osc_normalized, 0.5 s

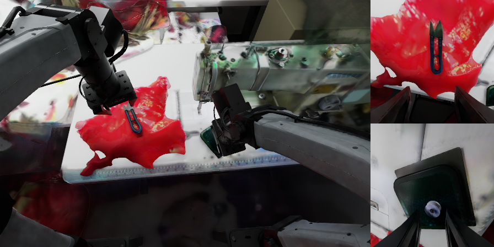R 289 -145 33, 32 1 -95, -92 -25 -31, 33. L 344 144 146, 11 -2 -99, 37 -93 6, 58. Camera 52 1 564, 48 -6 -87, -6 -100 3

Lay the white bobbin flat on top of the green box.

[-0.178, -0.048, 0.332, -0.026, -0.050, -0.015, 0.18, 0.000, 0.000, 0.000, 0.000, 0.000, 0.000, -0.18]
